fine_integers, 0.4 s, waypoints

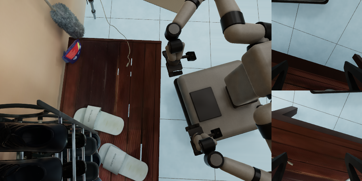R 354 -191 180, 0 -2 -100, 3 100 -2, 89. L 349 186 135, -2 -2 -100, -2 100 -2, 89. Base. Camera 637 163 1304, -7 -24 -97, -96 27 0
35370,-19094,18006,-546,-31400,358,8943,34868,18557,13495,342,-31210,275,8886,0,0,0

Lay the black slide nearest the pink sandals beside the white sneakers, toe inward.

35370,-19094,18006,-546,-31400,358,8943,34868,18558,13494,342,-31210,275,8886,1199,-1645,-297
